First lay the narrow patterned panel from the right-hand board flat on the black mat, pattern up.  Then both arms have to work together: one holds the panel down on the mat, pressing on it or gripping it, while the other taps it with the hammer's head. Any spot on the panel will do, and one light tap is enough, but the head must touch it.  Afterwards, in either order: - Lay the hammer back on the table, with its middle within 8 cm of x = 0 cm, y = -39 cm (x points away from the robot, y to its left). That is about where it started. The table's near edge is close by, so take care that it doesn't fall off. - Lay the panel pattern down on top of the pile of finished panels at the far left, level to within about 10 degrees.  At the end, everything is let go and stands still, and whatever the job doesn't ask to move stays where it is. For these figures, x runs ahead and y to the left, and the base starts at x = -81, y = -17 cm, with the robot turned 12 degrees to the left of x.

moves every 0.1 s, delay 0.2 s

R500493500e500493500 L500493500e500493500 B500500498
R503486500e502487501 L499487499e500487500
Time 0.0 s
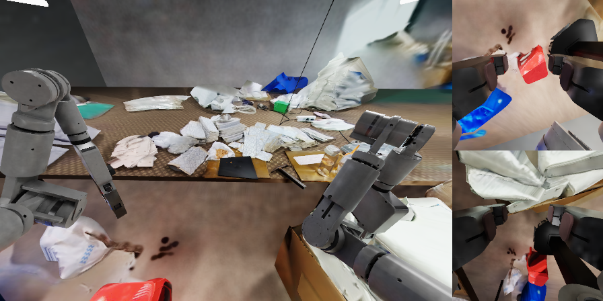C535 R613655326501600501501501400101e569609305 L392631343501599490575492434102e365587317 E500536

R502483501e502483498 L498484499e500483499
R502483501e503483494 L498484499e500483497
R503483501e504482491 L498484499e501482495
R503490500e505488487 L499491499e502488494
R502497500e505495484 L498497499e503495493
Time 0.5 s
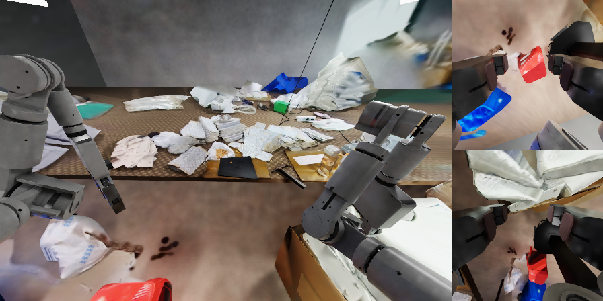C535 R614648326501600501500501400101e568603308 L393624344502599490575492434102e364582318 E500536

R502500500e506498483 L498500499e503498492
R502500500e506498483 L499501499e503498492
R503500500e506498483 L499501498e503498492
R502500500e505498483 L498501498e503498492
Re505498482 Le503498492
Re505498482 Le503498492
Re504498482 Le503498492
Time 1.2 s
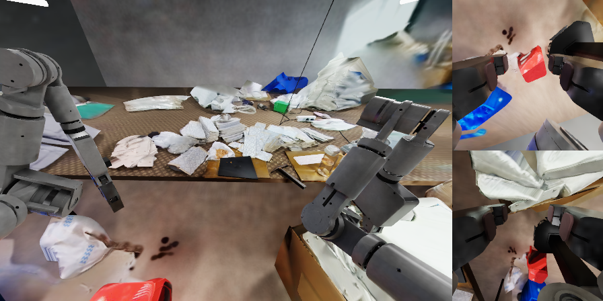C535 R613646326501600501501501400101e568601310 L392622343501599490575492434102e364580319 E500536

Re504497482 Le504498492
Re504498482 Le504498492
Re504498482 Le503497492
Re504497482 Le503497492
Re504498482 Le504498492
Re504498482 Le504498493
Re504498482 Le504497492
Re504497482 Le503497492
Re504497482 Le503497492
Re504498482 Le504497492
Re504498482 Le504498493
Re504498482 Le504497492
Re504498482 Le503497492
Re504498482 Le503497492
Re504498482 Le504498492
Re504497482 Le504498492
Re504497482 Le503497492
Re504498482 Le503497492
Re504498482 Le504498492
Re504498482 Le504498493
B504499506
B508497512
B511496517
B514495519
B515495522
B516494523
B516494523
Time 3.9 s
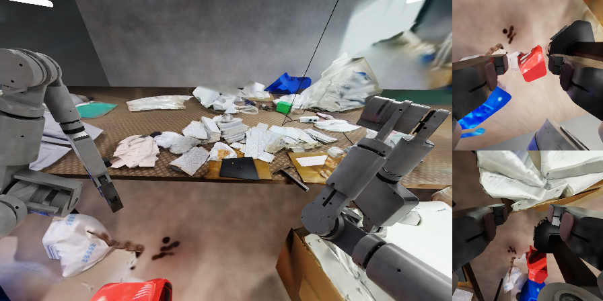C536 R608648329501600501503501400101e563603311 L386625341501599490576492436102e359582316 E500536

B516494523
B516494523
B515494523
B515494524
B515494524
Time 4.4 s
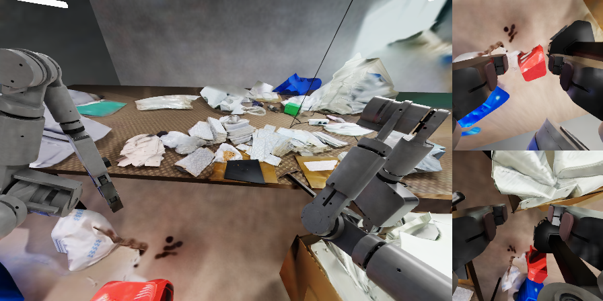C536 R613652333501600501502501400101e568607315 L391628346501599490576492436102e364585321 E500536

B516494524
B516494524
B516494524
B516494524
B515494524
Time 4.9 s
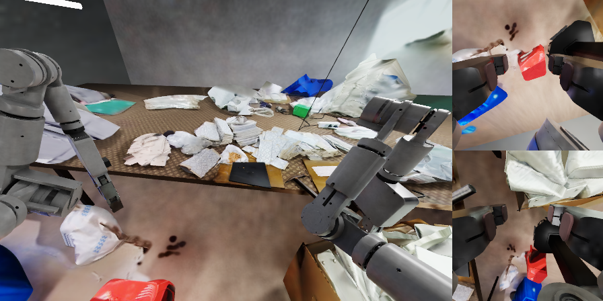C536 R611647325501600501501501400101e566602308 L389624341501599490575492435102e362581316 E500536

B515494524
B515494524
B515494524
B516494524
B516494523
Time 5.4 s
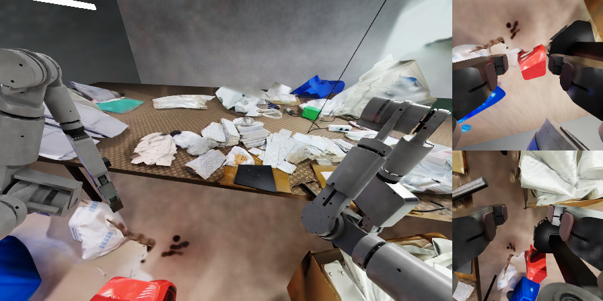C535 R609649326501600501501501400101e564604309 L388625343501599490575492435102e360583318 E500536

B516494523
B515494524
B515494524
B515494524
B515494524
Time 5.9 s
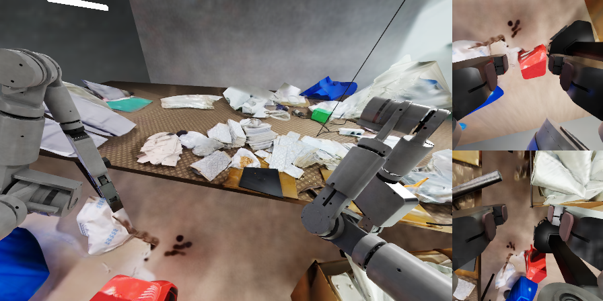C535 R612648329501600501502501400101e567603311 L390625342501599490576492436102e363582317 E500536

B515494524
B515494524
B515494524
B515494524
B516494524
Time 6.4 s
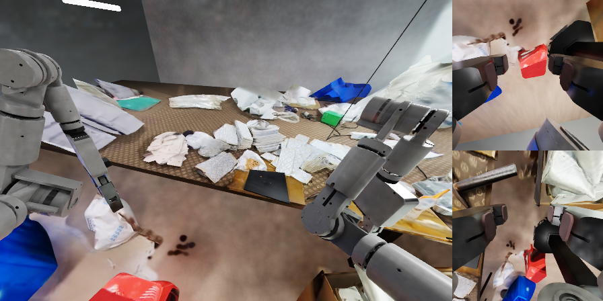C536 R614649329501600501502501400101e569604311 L392626342501599490576492436102e364583317 E500536

B516494523
B516494523
B515494524
B515494524
B515494524
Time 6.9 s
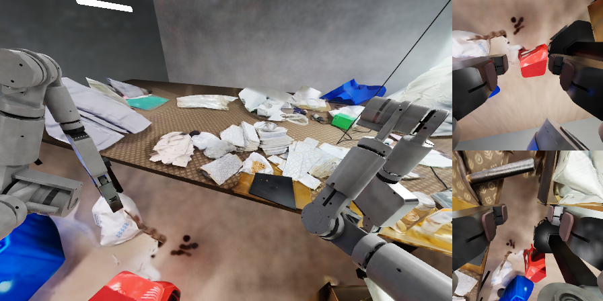C535 R611648328501600501502501400101e566603311 L389625342501599490576492435102e361582317 E500536

B515494524
B515494524
B515494524
B515494524
B515494524
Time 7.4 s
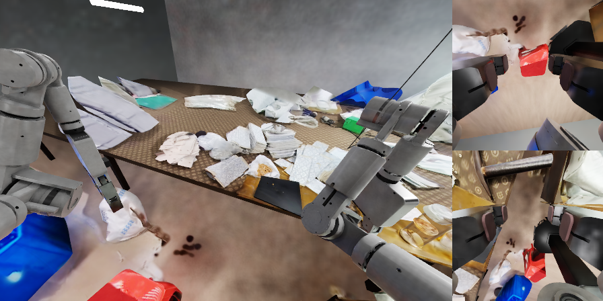C534 R612646330501600501503501400101e567601312 L390622341501599490577492436102e363580316 E500536

B515494524
B515494524
B516495523
B516495524
B516495524
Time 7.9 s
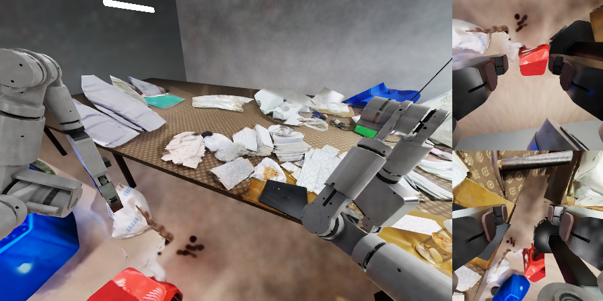C535 R613644333501600501502501400101e568599315 L391620346501599490576492436102e363577321 E500536

B516495524
B516496524
B516496524
B516496524
B512497518
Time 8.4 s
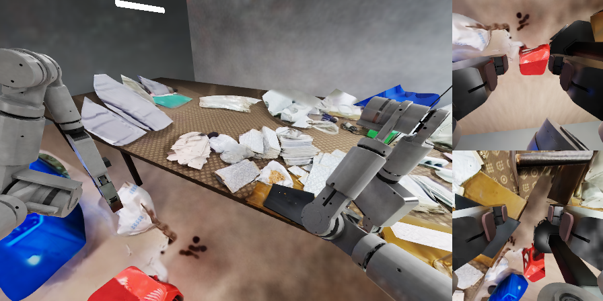C536 R608651327501600501502501400101e564606310 L387628341501599490576492435102e359585316 E500536

B508498512
B505499507
hold
hold
hold
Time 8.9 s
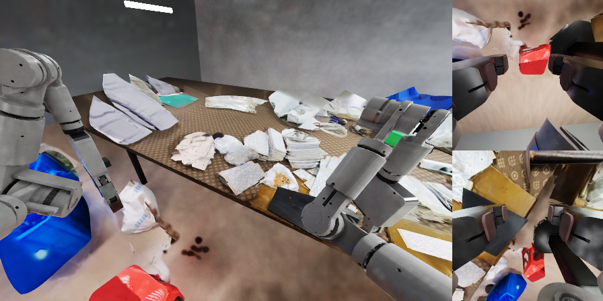C535 R611645328501600501502501400101e566600311 L389621343501599490576492435102e361579318 E500536

hold
hold
R514498501501504500500
R527497502501508500500
R544495503502513499500e543500515
R555493503503516499500e551498517
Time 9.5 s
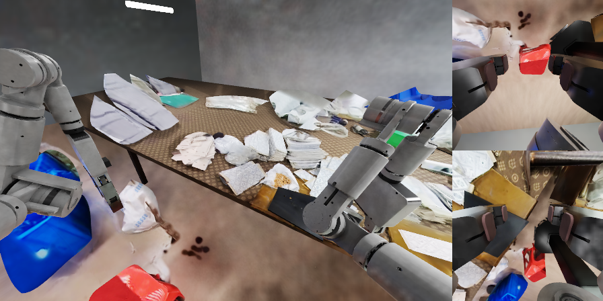C535 R614645328501600501498501400101e569600313 L389621343501599490576492435102e361579318 E500536

R562492503503518499500
R560493504503518499500
R559493503503517499500
R559492503503517499500
R559492503503517499500
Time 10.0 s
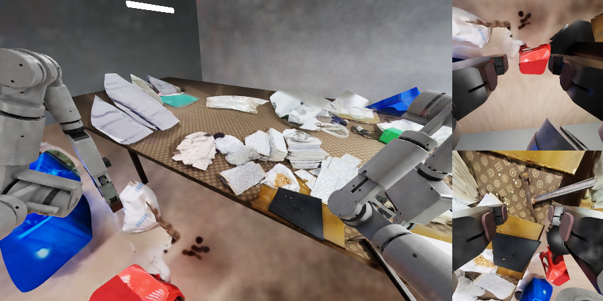C535 R643641331504600506469507405101e591596320 L389621343501599490576492435102e361579318 E500536

R559493503503517500500e558498498
R560493501503517499500
R561492500503517499500
R547494500502513499500e548500489
R535496498501510499500
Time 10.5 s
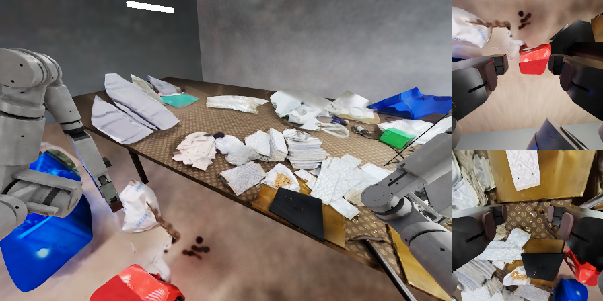C535 R673638334507599510441512420101e615593321 L389621343501599490576492435102e361579319 E500536

R517498499500505500500
R505499499
hold
hold
hold
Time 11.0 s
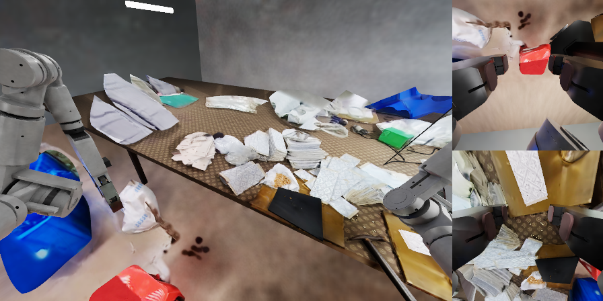C535 R685636334509599510433514427101e628593318 L389621343501599490576492435102e361579318 E500536

R509503495501506497500
R518505491502511494500
R528507485503517490500
R535509481505522488500
R536510479505522487500e498536481
R536510479504522487500e498537479
